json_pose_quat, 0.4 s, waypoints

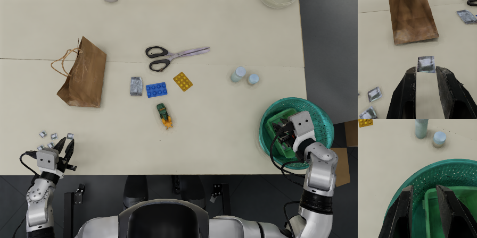R 272 -336 156, 65 27 -71, 42 -91 3, 22. L 219 295 81, 89 -21 -41, -22 -98 2, 19. Camera 163 4 855, 17 -6 -98, 0 -100 6
{"right": {"position": [0.272, -0.336, 0.156], "rotation": [0.066, -0.902, -0.203, -0.375], "gripper": 0.022}, "left": {"position": [0.219, 0.295, 0.081], "rotation": [0.068, 0.834, -0.087, 0.540], "gripper": 0.019}}

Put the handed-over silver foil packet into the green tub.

{"right": {"position": [0.274, -0.210, 0.157], "rotation": [0.290, -0.857, -0.214, -0.369]}, "left": {"position": [0.255, 0.164, 0.102], "rotation": [0.125, 0.738, -0.200, 0.633], "gripper": 0.011}}
